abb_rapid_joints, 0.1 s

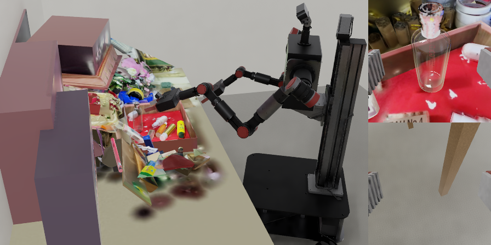R joints 112 -77 -87 -76 18 52 -9, 609 -399 -140, 74 1 -67, 1 -100 1, 70. L joints -126 -93 111 -91 11 64 -21, 770 319 151, 90 -4 -43, -5 -100 0, 70. Torso joints 397. Base. Camera 184 2302 1212, 18 -85 -49, -98 -20 0
T_ROB_R: MoveAbsJ [112.4,-76.7,-86.7,-75.9,17.5,51.7,-9.0], vmax, fine, tool0;
T_ROB_R: g_MoveTo 70.0;
T_ROB_L: MoveAbsJ [-125.6,-92.7,111.1,-90.8,11.2,63.7,-21.1], vmax, fine, tool0;
T_ROB_L: g_MoveTo 69.7;
Set_torso [397.0];
Set_base [0.0,0.0,0.0];

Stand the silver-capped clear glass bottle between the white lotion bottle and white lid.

T_ROB_L: MoveAbsJ [-124.6,-92.5,111.6,-96.9,11.1,68.9,-20.6], vmax, fine, tool0;
T_ROB_L: g_MoveTo 70.0;
Set_base [-0.1,0.0,0.0];
